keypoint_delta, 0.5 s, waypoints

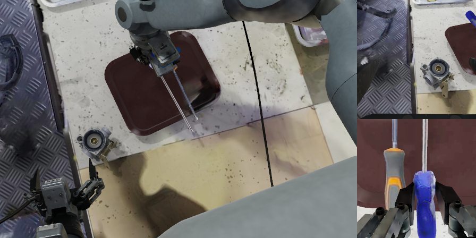R -63 1136 406, 0 100 2, -85 1 -52, 25. L -225 970 131, -17 57 81, 98 0 21, 101. Camera 1200, 0 97 22, 100 0 0

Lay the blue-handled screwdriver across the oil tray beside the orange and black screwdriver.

R500506500512500507486500492
